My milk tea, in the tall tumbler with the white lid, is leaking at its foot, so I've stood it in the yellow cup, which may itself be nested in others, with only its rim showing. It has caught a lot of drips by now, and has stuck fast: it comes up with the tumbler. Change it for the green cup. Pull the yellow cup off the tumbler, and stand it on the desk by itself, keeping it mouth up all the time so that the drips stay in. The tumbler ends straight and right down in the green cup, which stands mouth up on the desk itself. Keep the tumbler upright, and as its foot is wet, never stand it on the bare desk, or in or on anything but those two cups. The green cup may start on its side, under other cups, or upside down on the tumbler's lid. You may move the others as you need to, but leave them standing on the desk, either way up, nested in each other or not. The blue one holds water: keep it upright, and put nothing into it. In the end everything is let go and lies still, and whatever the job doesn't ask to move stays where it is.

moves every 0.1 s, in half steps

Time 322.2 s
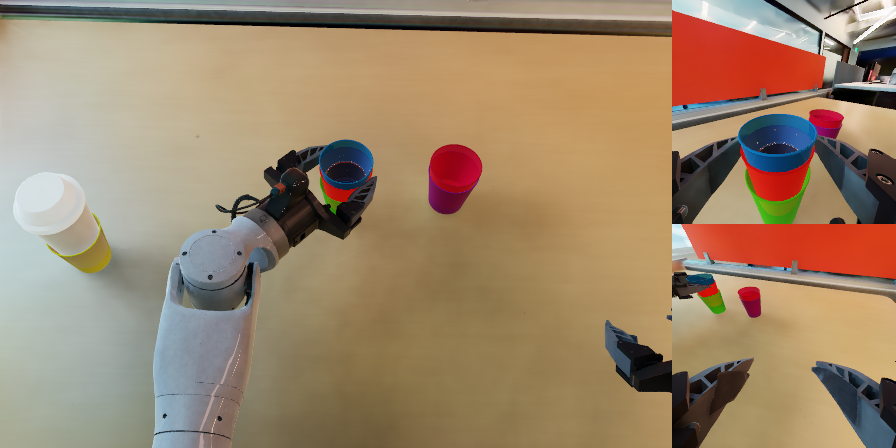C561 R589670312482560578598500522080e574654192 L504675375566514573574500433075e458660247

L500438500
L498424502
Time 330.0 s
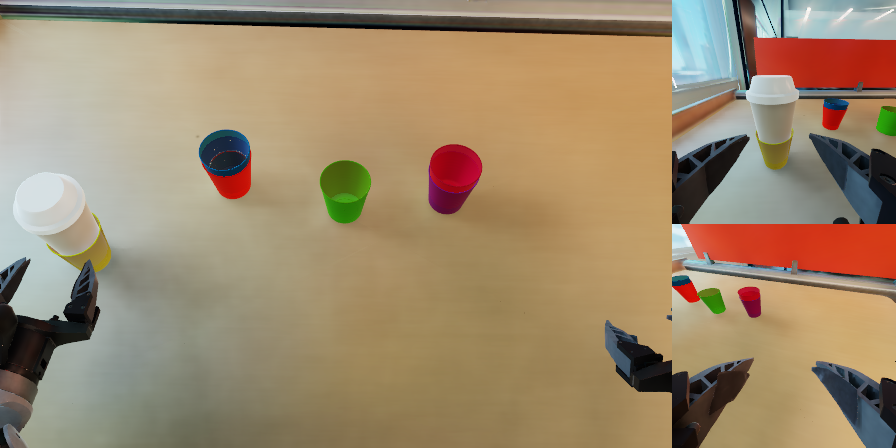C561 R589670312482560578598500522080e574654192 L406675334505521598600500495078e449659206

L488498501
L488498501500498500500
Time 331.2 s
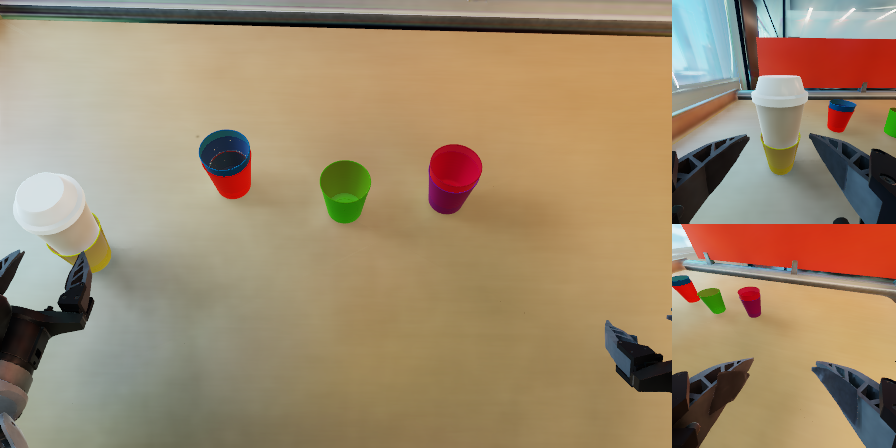C561 R589670312482560578598500522080e574654192 L403675339504520598600500496078e447660210

L507512558
L507510552
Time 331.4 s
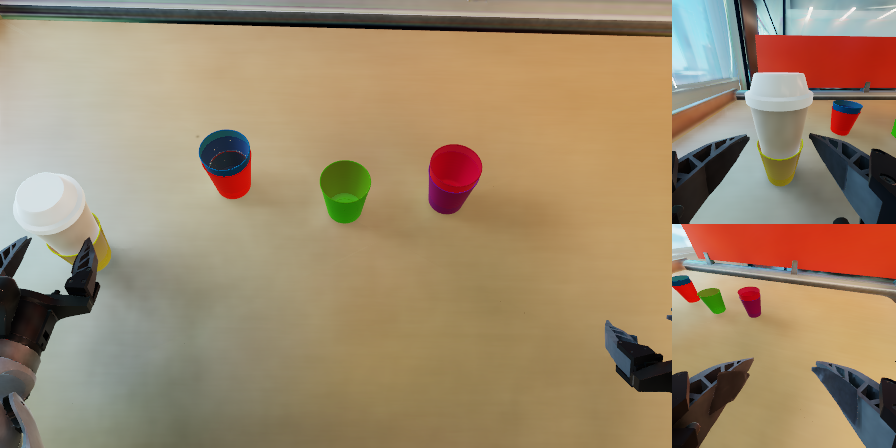C561 R589670312482560578598500522080e574654192 L404676344504520598600500496078e445661214

L506508540
L506508534
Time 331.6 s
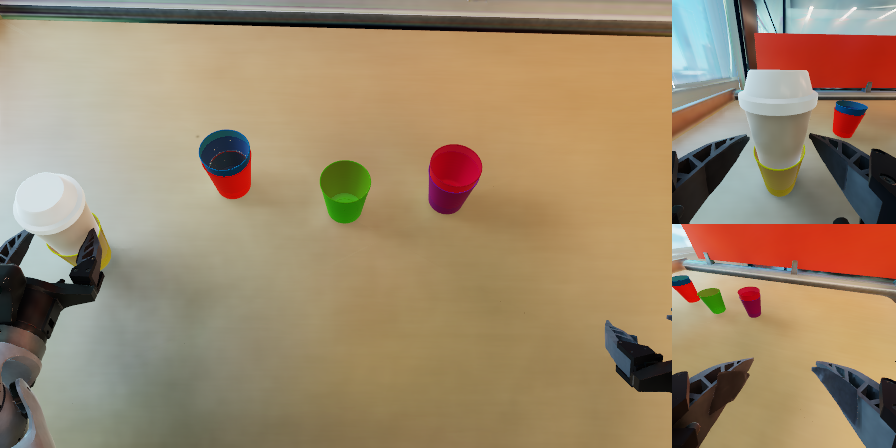C561 R589670312482560578598500522080e574654192 L404677348504521598600500496078e445661217

L506506528
L503504522
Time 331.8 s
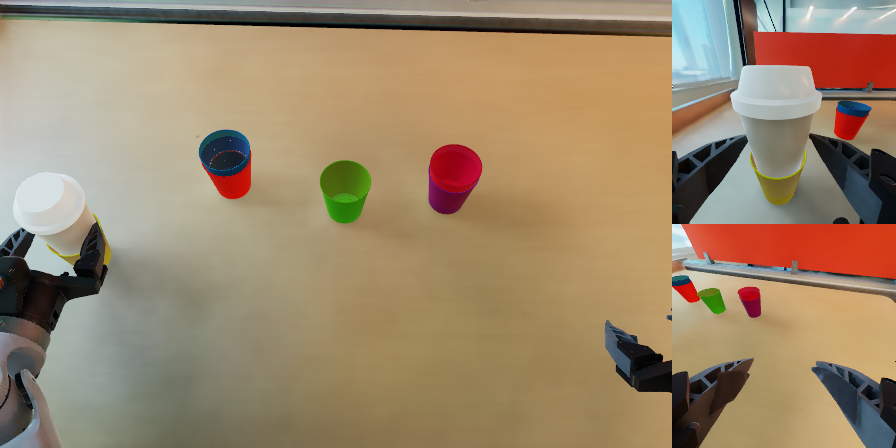C561 R589670312482560578598500522080e574654192 L404677351504520598600500496078e444662219

L503504518
L503504514
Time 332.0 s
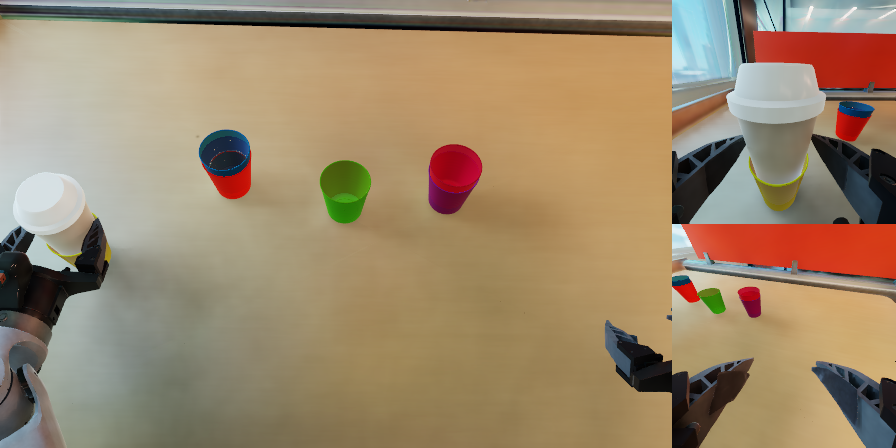C561 R589670312482560578598500522080e574654192 L404678352504520598600500496078e444662221

L503504512
L503502512
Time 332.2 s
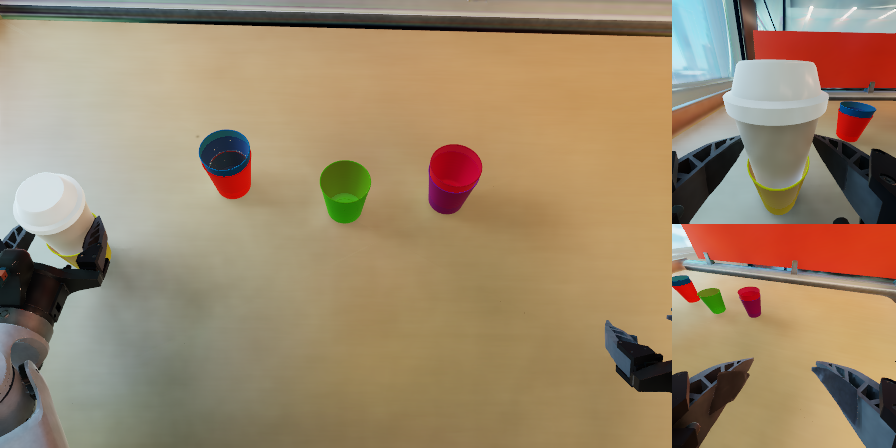C561 R589670312482560578598500522080e574654192 L404678353504520598600500496078e444662222

L503502512
L503502512
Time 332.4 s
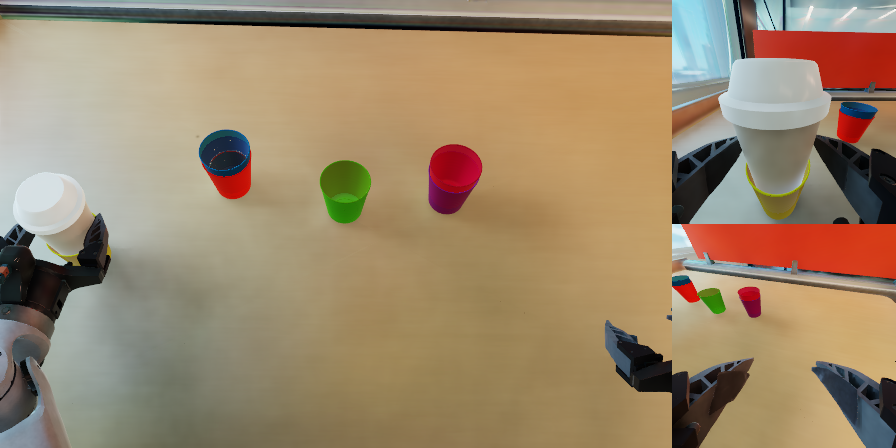C561 R589670312482560578598500522080e574654192 L404678354504520598600500496078e444662222

L502504508
L502502504
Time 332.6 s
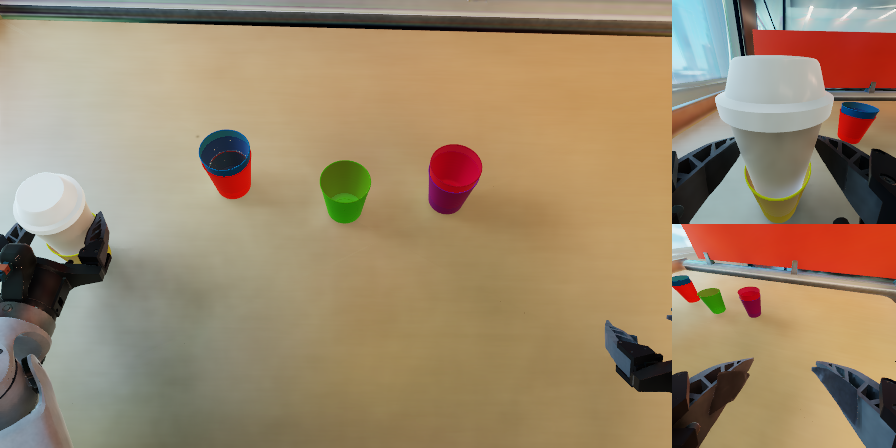C561 R589670312482560578598500522080e574654192 L404678355504520598600500496078e443662223

hold
hold
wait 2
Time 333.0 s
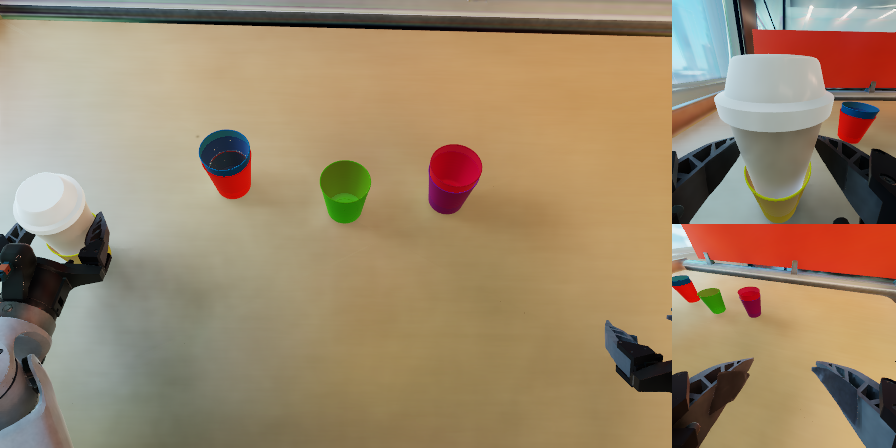C561 R589670312482560578598500522080e574654192 L404678355504520598600500496078e443662223

L502500502500500500460
L502500502500500500460
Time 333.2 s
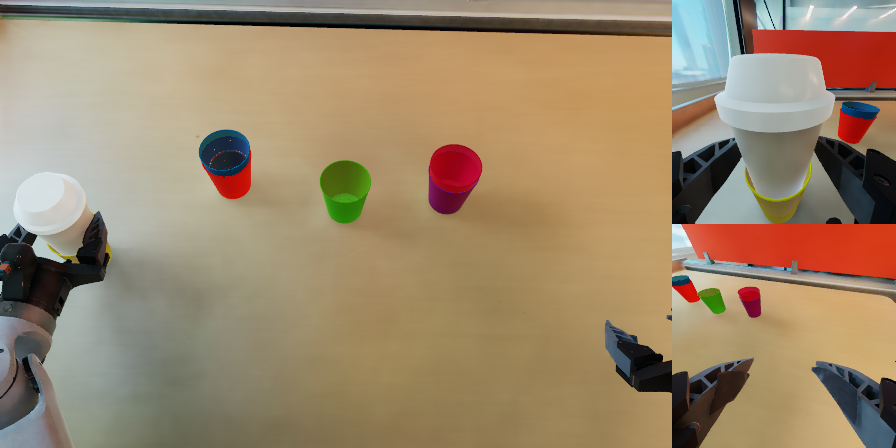C561 R589670312482560578598500522080e574654192 L404678355504521598600500496072e443662223

L502500500500500500460
L502500500500500500460
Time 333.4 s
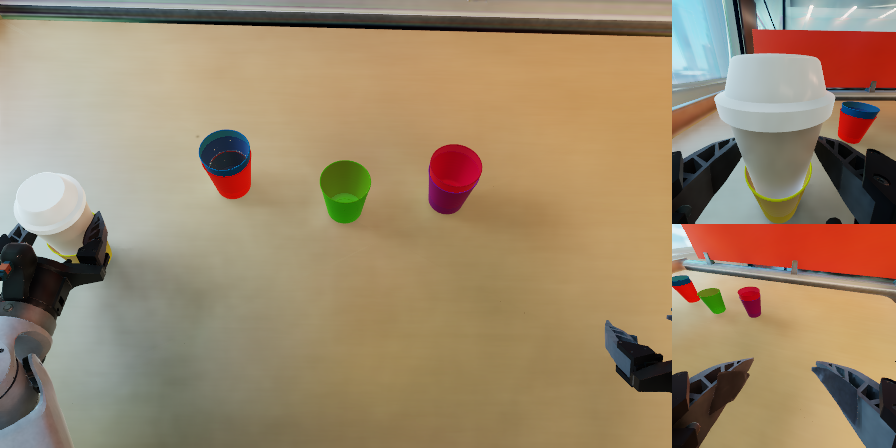C561 R589670312482560578598500522080e574654192 L404678355504521598600500496072e443662223

L502500500500500500460
R492500502502498500500 L500492500
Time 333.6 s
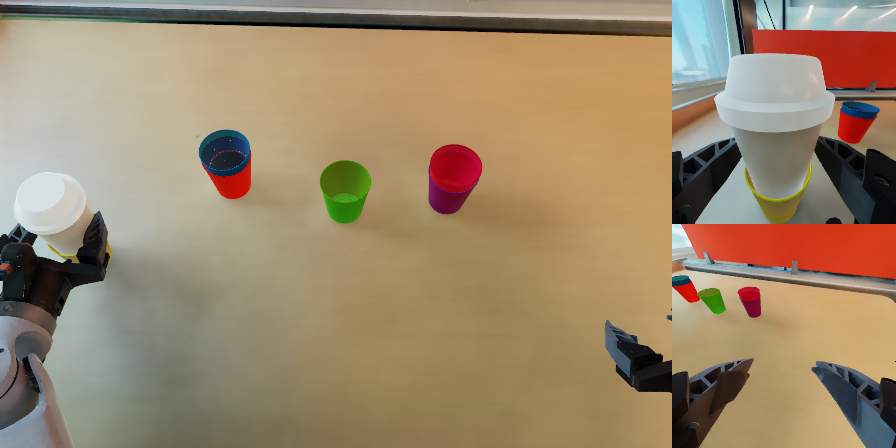C561 R589670312482560578598500522080e574654192 L404678355504521598600500496072e443662223

R486500503502496502500 L500486500
R472502506504492504500 L506472500
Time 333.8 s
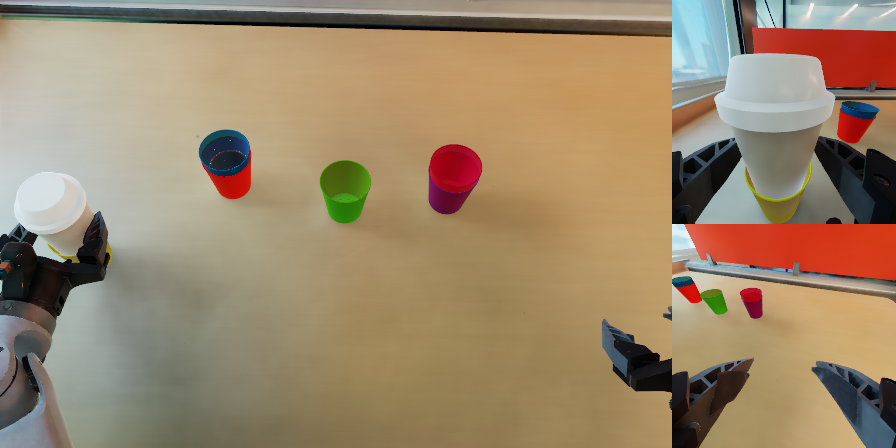C561 R587669313481559578597500524080e574654192 L405678355504522598600500496072e443662223

R462500506504488504500 L510458499502502502490
R452504507504484506500 L526450499502506502490
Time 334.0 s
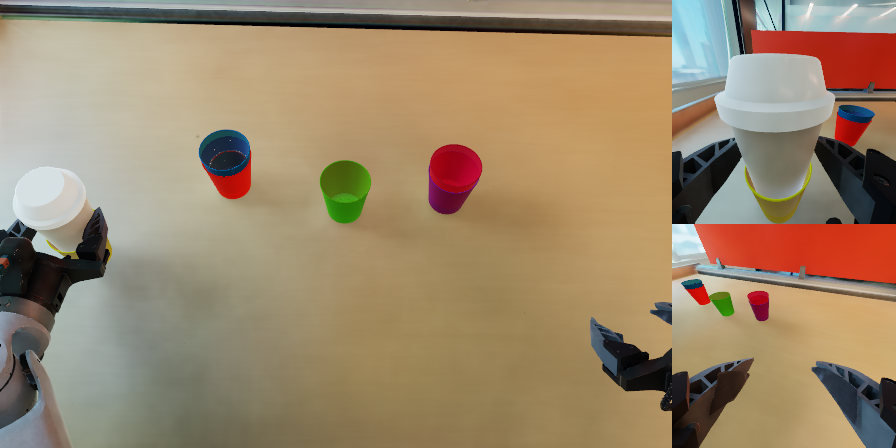C561 R583669314476557579596501528080e574654192 L406674355505522597600500495072e444662222

R446502509508482508500 L540452494502510502490
R446504509508482508500 L558462493504514502490
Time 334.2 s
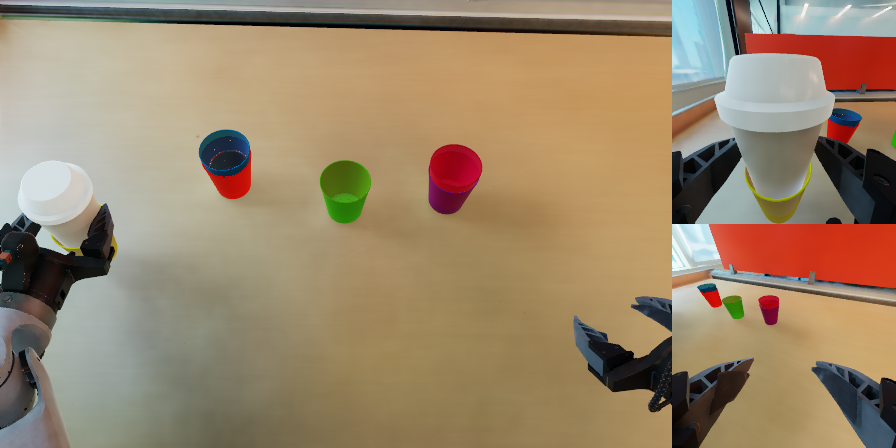C561 R578669315470554579594502535080e573654192 L411670354509522597600501491072e444662221

R446504509506484506500 L568476490502516500490
R462502506504488504500 L554486491502512498490
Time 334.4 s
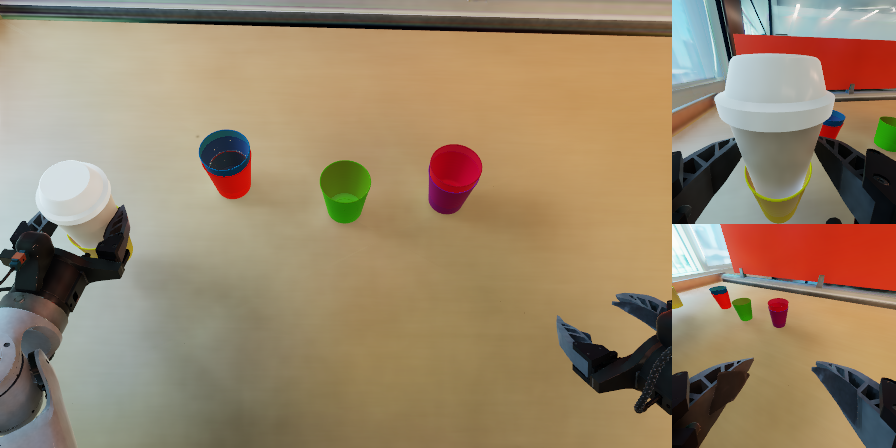C561 R573670315465552578592503540080e573654193 L417669353514522597599500486072e444662219

R466500508504490504500 L554484491502512500490
R462500508506488506500 L566484490502516500490
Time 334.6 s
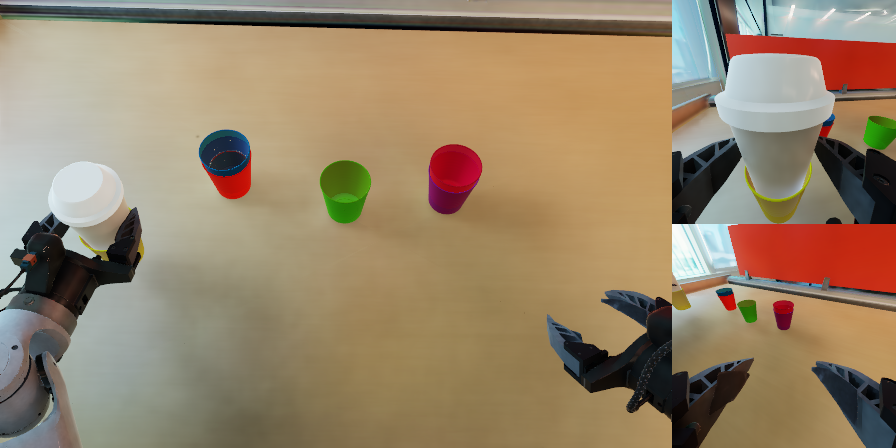C561 R569669316461550578590503543080e573654193 L423669352518522596598500482072e445661218

R460500508506486506500 L572484490502518500490
R462502508504488504500 L568486490502516500490
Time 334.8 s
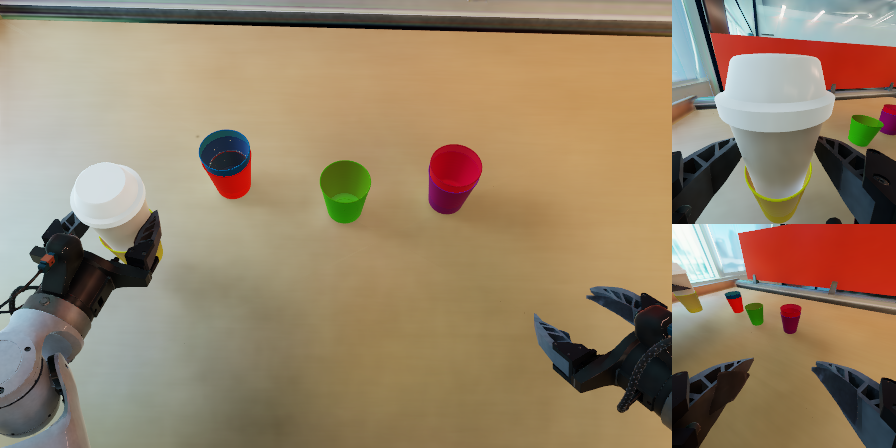C561 R566670317457547577588504547080e573655194 L430668351524522595597500476072e446661216

R460500508506488504500 L571484488502516500490
R460500508506486504500 L571484488502516500490
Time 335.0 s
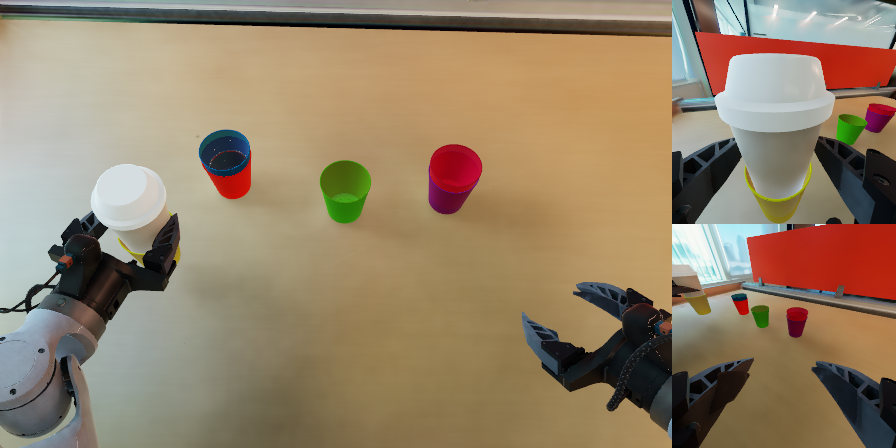C561 R562669318453545576586504551080e573655194 L437667350529522593595500470072e446661215

R460502508504486506500 L571484488502516500490
R458500508506486506500 L571484488502516500490
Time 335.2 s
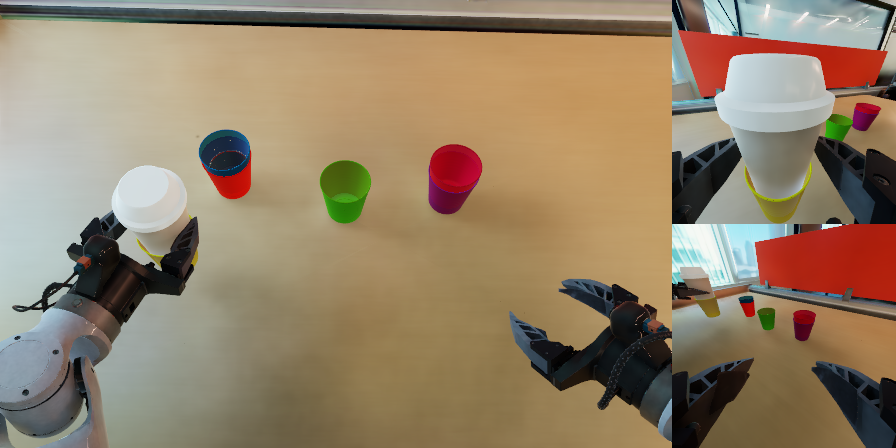C561 R559670318449544575584504554080e573655195 L442667349533522592594500466072e447661214

R460500508506488504500 L572484490504516500490
R460500508504488504500 L572484490504518500490
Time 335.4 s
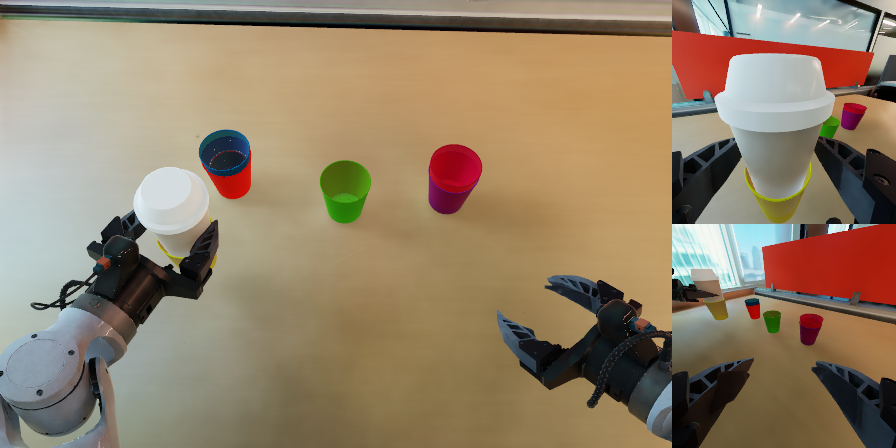C561 R554669319445541573581504559080e573656197 L451666347539522589591500460072e447661213

R460498508506486506500 L573484488502518500490
R462500508506488504500 L571484488502516500490
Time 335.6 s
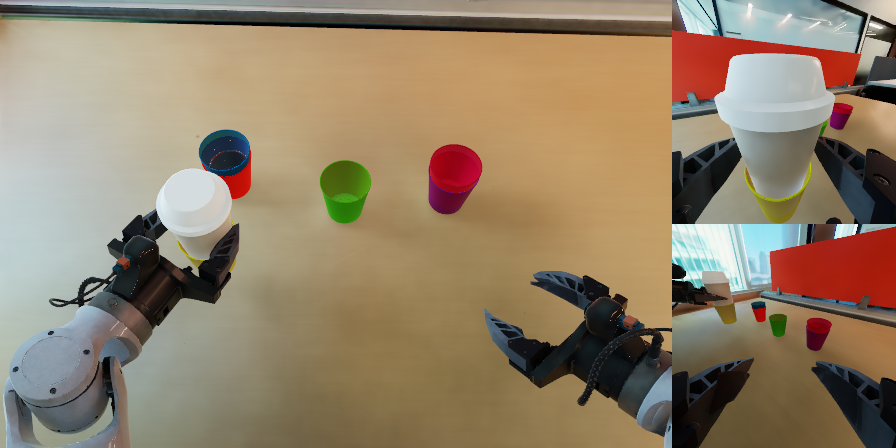C561 R551669320441538571578504562080e573656198 L457665347544522587589500455072e447661213

R462502508504488504500 L571484488502516500490
R458500508506486504500 L573484488502518500490
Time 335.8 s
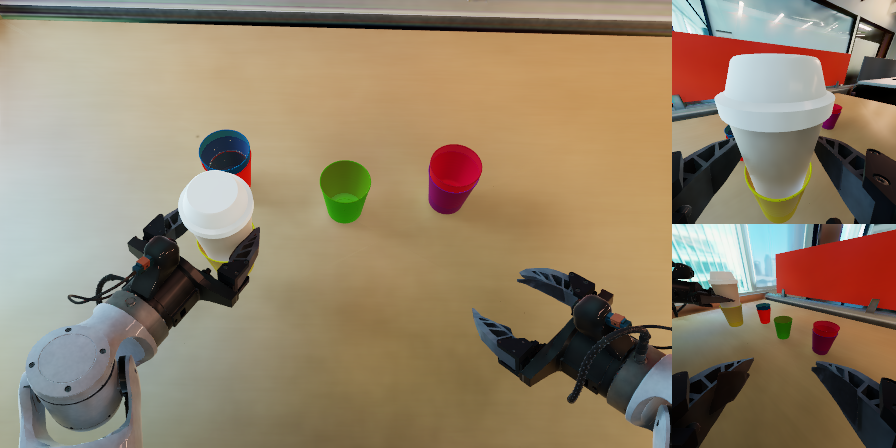C561 R546669321437536569575504566080e573657200 L466664345550522584586500449072e448661213

R460500508506486504500 L571484488502516498490
R460500508506488506500 L571484488502516498490
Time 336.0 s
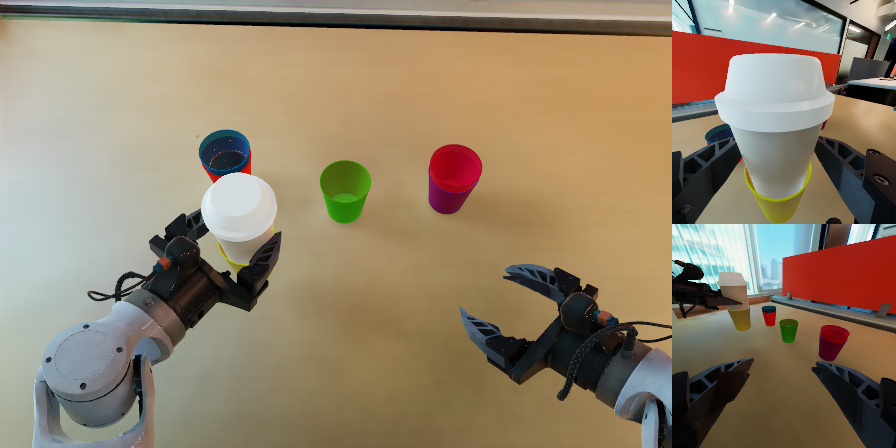C561 R542669321434533567572503570080e574658201 L473664344554522581583500444072e448661213

R460498508506488506500 L573482488502518500490
R460500508504486504500 L572482490502518500490
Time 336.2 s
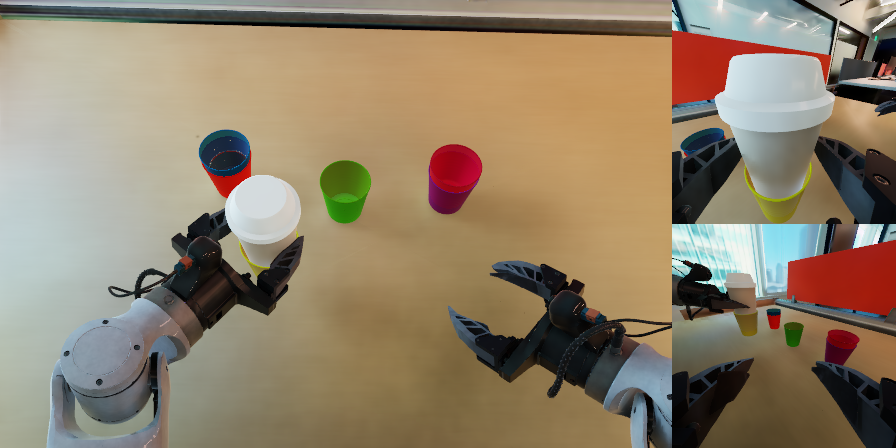C561 R538669322430531565569503573080e573658203 L480663342559522577579500439072e448661213

R460498508506486504500 L570480490504516500490
R460498508506488504500 L573482488504516500490
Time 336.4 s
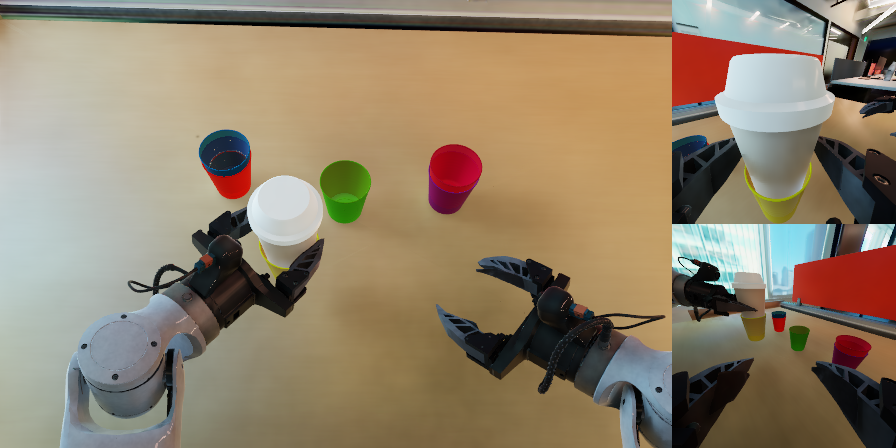C561 R534669323427529562565502576080e574659205 L487662341563522574576500435072e448662215

R460500508504488506500 L573482488502516498490
R460500508506486506500 L572480490502516498490
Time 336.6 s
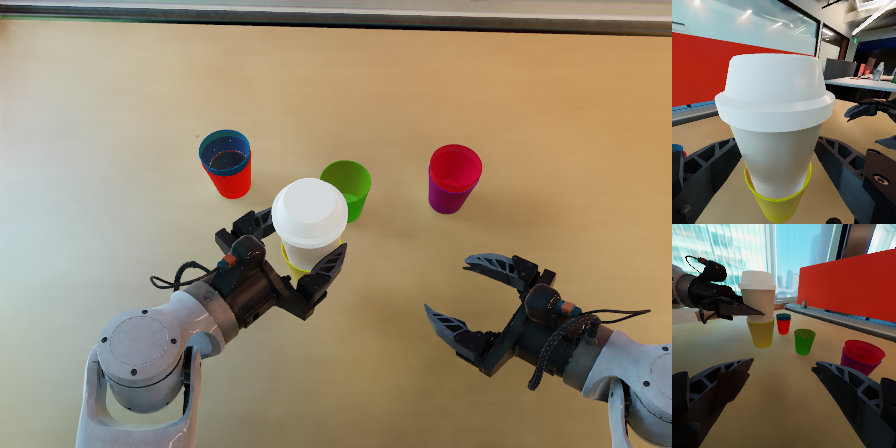C561 R530669324424526559562502579080e573659207 L494661340567522571572500431072e449662216

R464500508506488504500 L566480490504516498490
R470498506504490504500 L558484491502514498490
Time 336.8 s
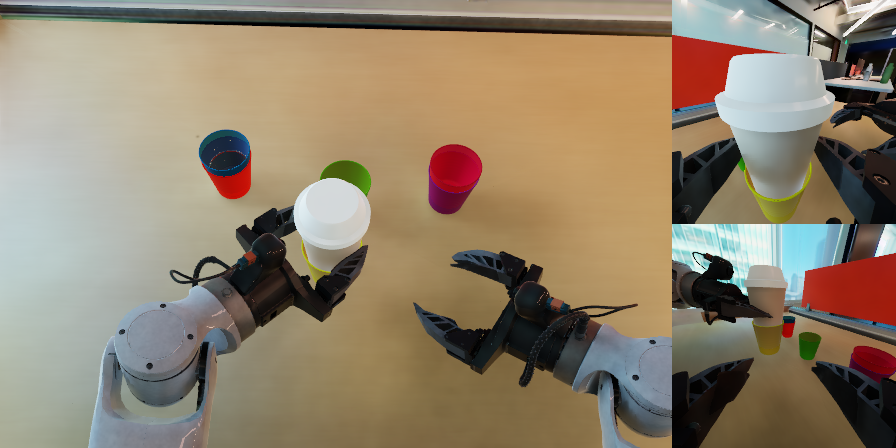C561 R527669324421524556558501581080e573660210 L501660339571522567569500427072e449662217

R476498505502492504500 L546488493502510500490
R486500505 L526488497502506500490
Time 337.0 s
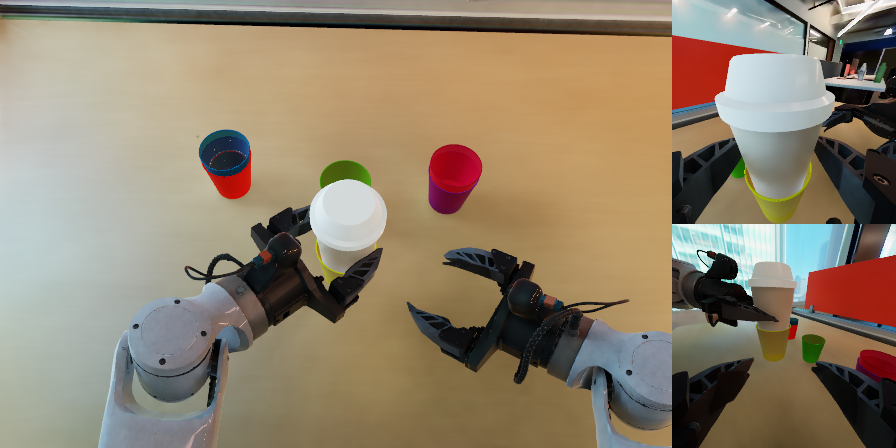C561 R525669325420523555557501582080e573660211 L505660338573522565566500425072e450662218

R488498503502498502500 L520490497502506498490
R488498501 L522490499502506498490
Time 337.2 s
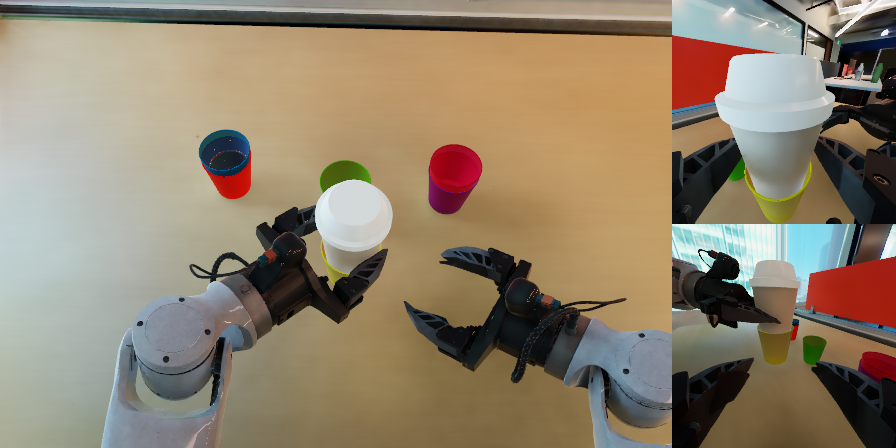C561 R524669325419522554556501583080e573660211 L506660338574522563565500424072e450662219

R490500501502496500500 L524490497
R492500502 L520490497502504498490
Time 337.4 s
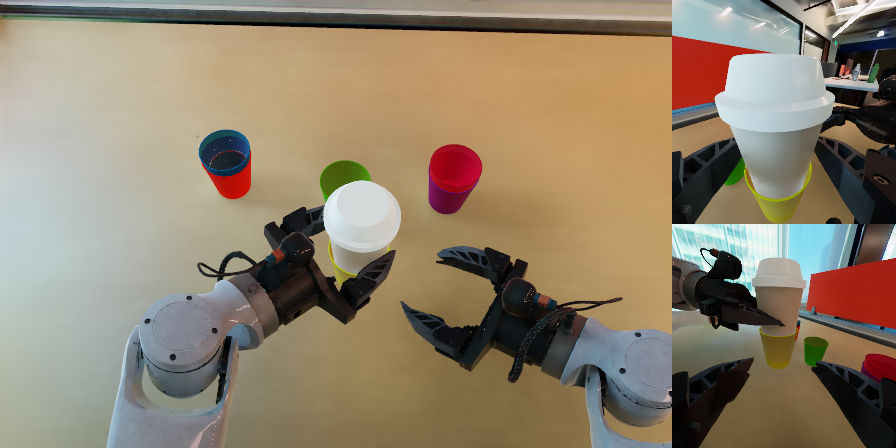C561 R523669325419522554555500583080e573660212 L509660337575522562564500423072e450662220

R494500502 L516490499
R494500502 L514490499502504500490
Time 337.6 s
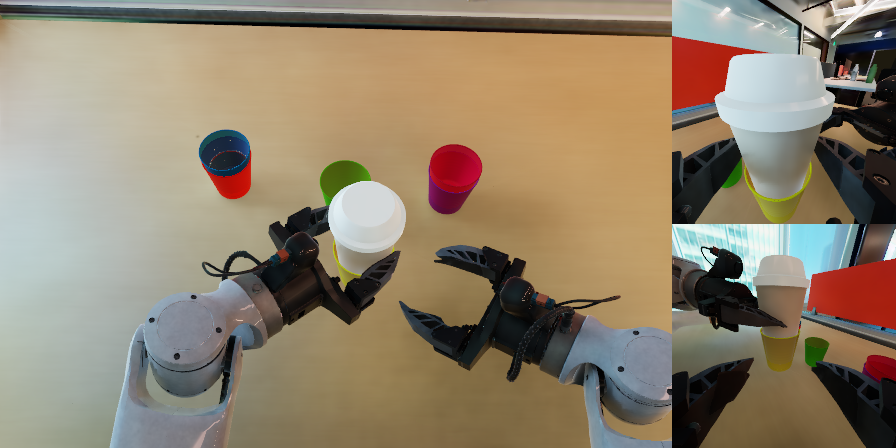C561 R523669325418522553555500584080e573660212 L510659337576521562563500422072e450663220

R496500502500498502500 L512490499
R496502502 L512490499
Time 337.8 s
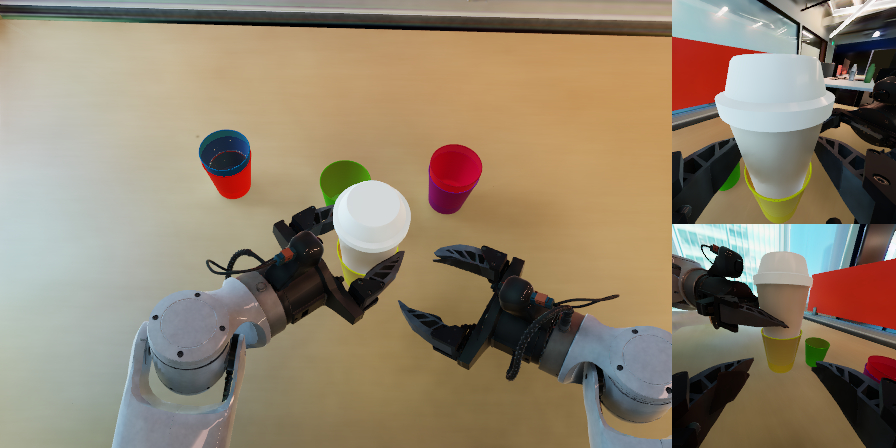C561 R523669325418522553554500584080e573660213 L511659337576522561562500422072e450663221

R494502500 L510492499502502498490
R494500500 L510490499
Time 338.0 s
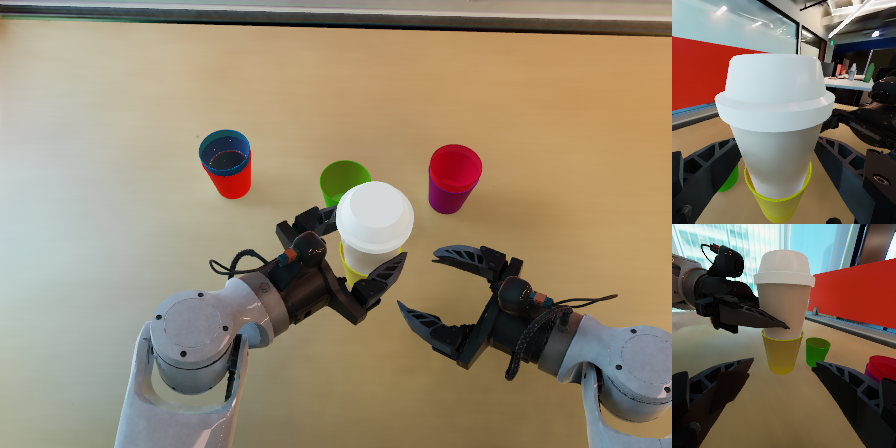C561 R522669325418521553554501584080e573661213 L512659337577522560562500421072e451663221

R496498500 L506490500
L504490500
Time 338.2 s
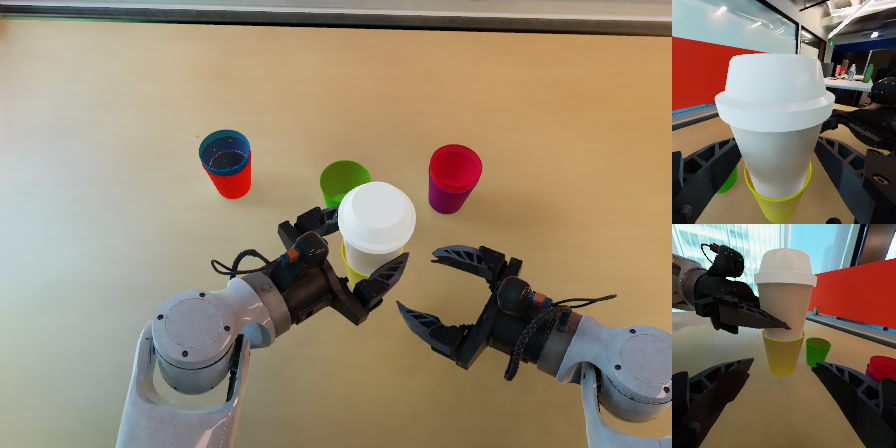C561 R522669325418521553554501584080e573661213 L512659337577522560562500421072e451663221

L502492502
L502492502
L502490500
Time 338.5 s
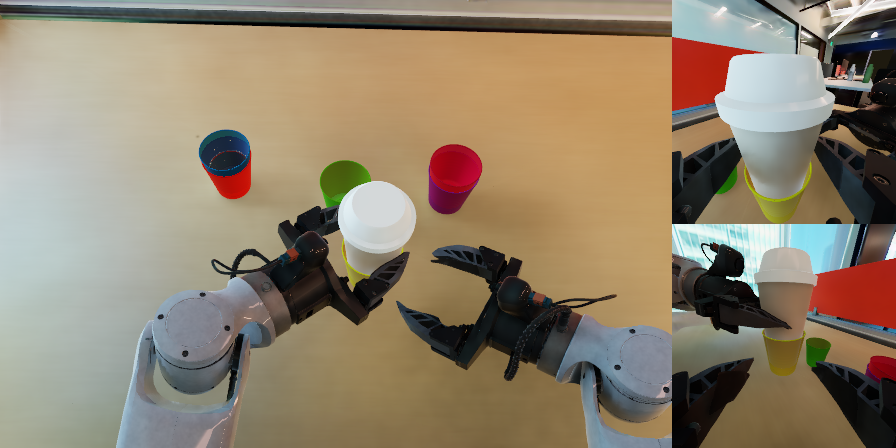C561 R522669325418521553554501584080e573661213 L512659337577521560562500421072e451663221

L502492500
L500494500
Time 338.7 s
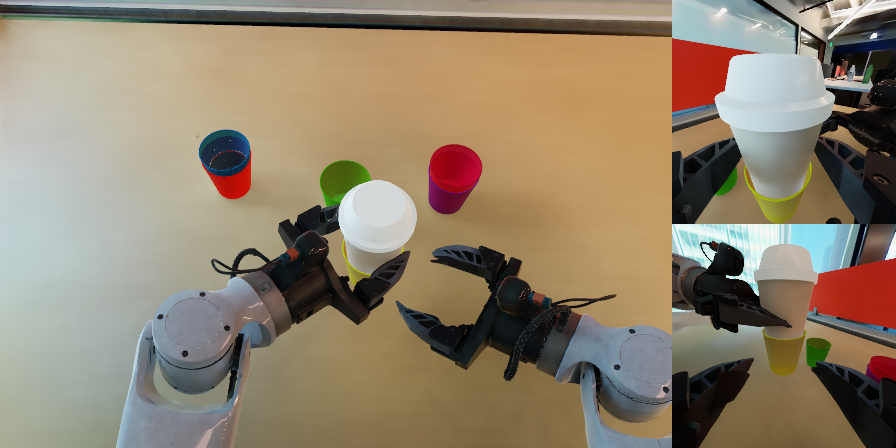C561 R522669325418521553554501584080e572661213 L513658337577521560562500421072e451663221

hold
hold
R486504509
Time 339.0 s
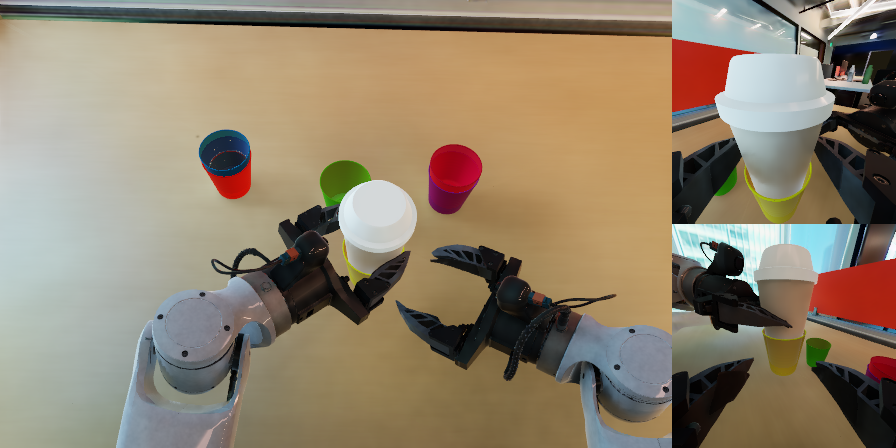C561 R522669325418521553554500584080e572661213 L513658337577521560562500421072e451663221

R471510520502498500500
R455514527
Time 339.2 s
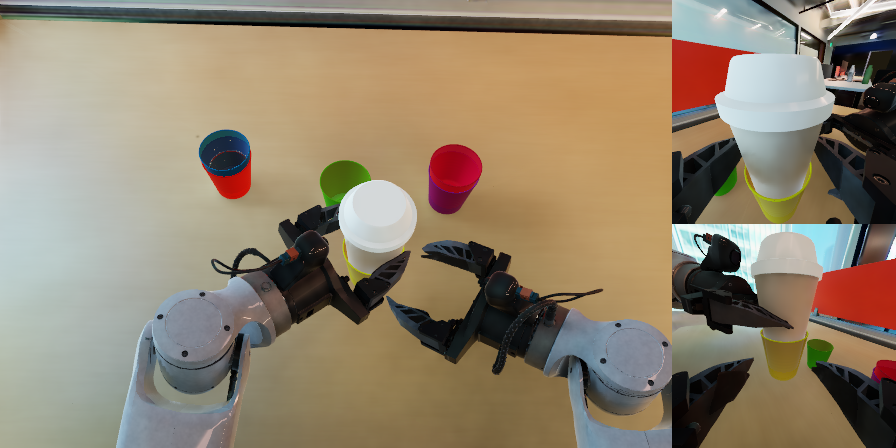C561 R518670328418521553554500584080e571661215 L513658337577521560562500421072e451663221

R454514529
R457510524
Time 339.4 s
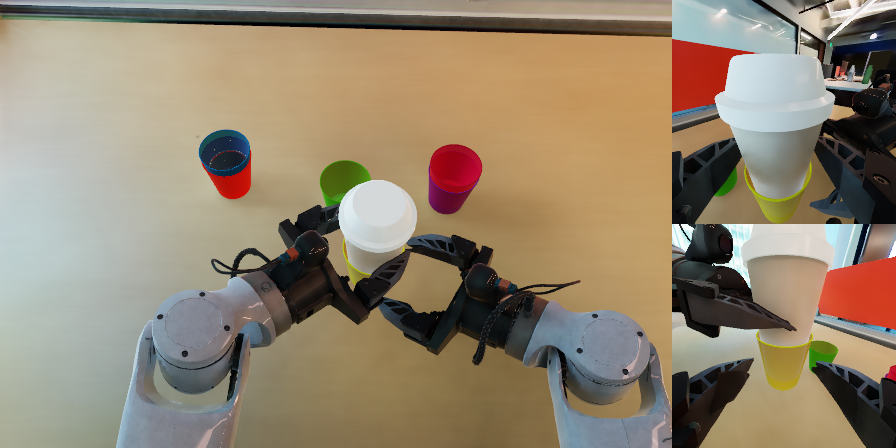C561 R514671331417521552554500584080e569662218 L513658337577521560562500421072e451663221

R467508520
R475506517
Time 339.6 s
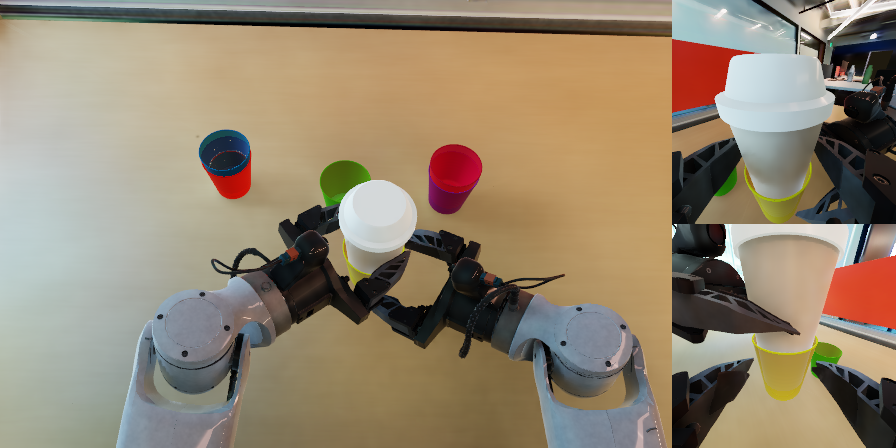C561 R510672332417521552553500585080e567662220 L513658337577521560562500421072e451663221

R479506513
R483506511
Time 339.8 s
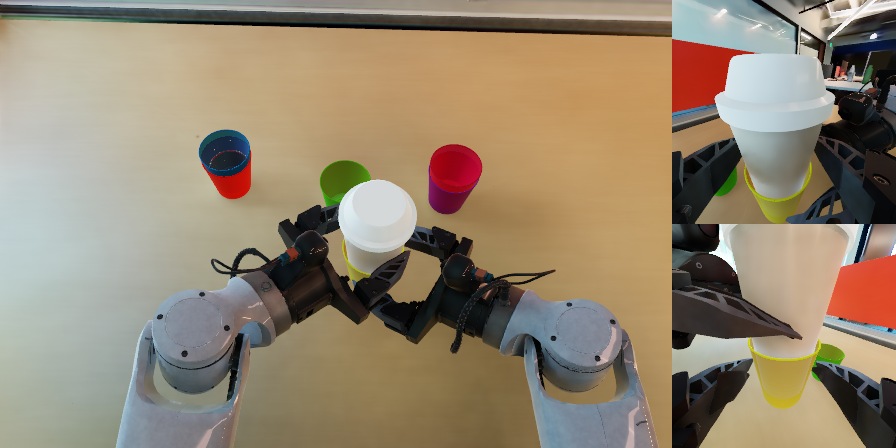C561 R508673334417521552553500585080e566662222 L513658337577521560562500421072e451663221

R486506509
R488504507
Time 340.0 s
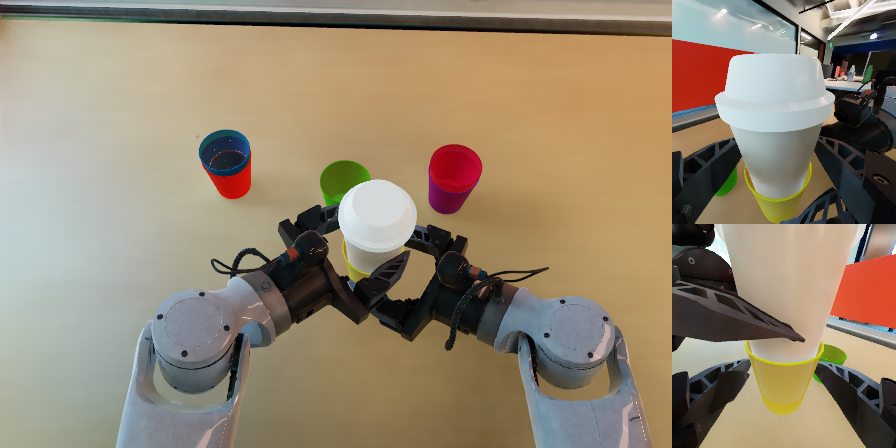C561 R507673335417521552553500585080e566662222 L513658337577521560562500421072e451663221

R490504505
R490504505
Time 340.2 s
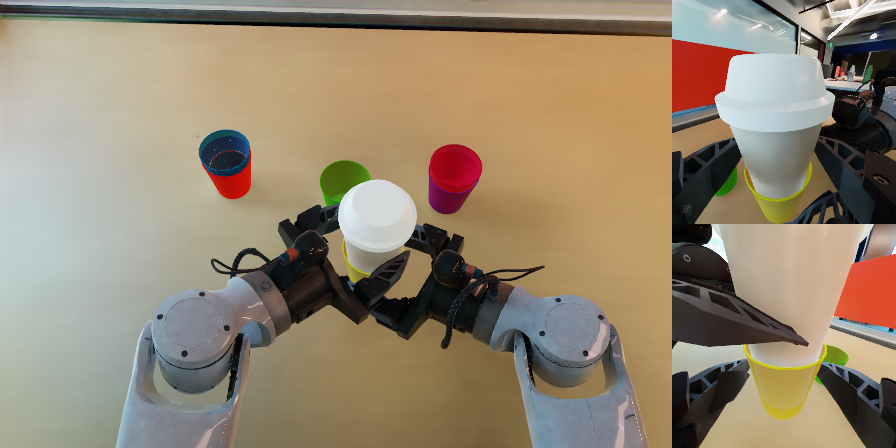C561 R506673335417521552553500585080e565662223 L513658337577521560562500421072e451663221

R492504506
R492504506
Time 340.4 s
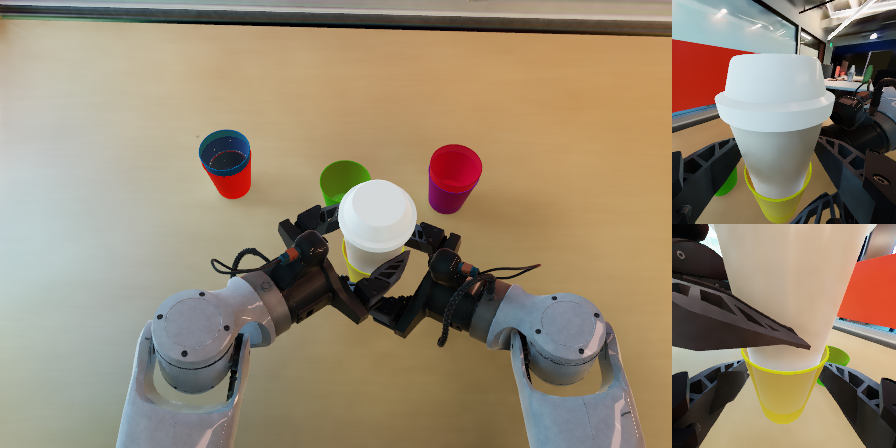C561 R505673336417521552553500585080e565662224 L513658337577521560562500421072e451663221

R494504504
R496504500
